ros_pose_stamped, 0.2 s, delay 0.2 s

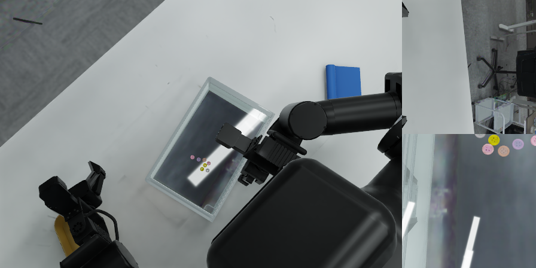R 148 -104 50, 4 20 -98, 24 -95 -18, 41. L 451 221 120, 78 -13 -61, -16 -99 0, 107. Camera 192 27 1030, 12 -11 -99, -70 -71 0
right_pose: {position: {x: 0.1482, y: -0.1039, z: 0.0499}, orientation: {x: -0.988, y: -0.121, z: -0.032, w: 0.095}}
right_gripper: {position: 0.0410}
left_pose: {position: {x: 0.4512, y: 0.2215, z: 0.1198}, orientation: {x: 0.893, y: -0.074, z: 0.442, w: 0.038}}
left_gripper: {position: 0.1066}

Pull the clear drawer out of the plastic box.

right_pose: {position: {x: 0.1206, y: -0.1117, z: 0.0479}, orientation: {x: -0.988, y: -0.121, z: -0.032, w: 0.094}}
right_gripper: {position: 0.0296}
